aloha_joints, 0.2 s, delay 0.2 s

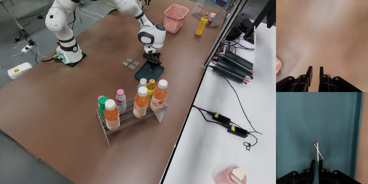R joints 31 42 -10 -101 10 141 105, 607 -275 16, 1 0 -100, -100 -1 -1, 10. L joints -58 -9 4 -129 0 125 2, 320 124 292, 4 -7 -100, -80 -60 1, 18. Camera 888 -1139 884, -24 54 -81, 87 49 6
[-1.011, -0.158, 0.077, -2.259, 0.001, 2.175, 0.033, 0.21, 0.544, 0.728, -0.180, -1.766, 0.175, 2.458, 1.841, 0.11]

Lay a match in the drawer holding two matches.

[-1.011, -0.158, 0.077, -2.259, 0.001, 2.175, 0.033, 0.20, 0.531, 0.710, -0.179, -1.789, 0.176, 2.463, 1.819, 0.11]
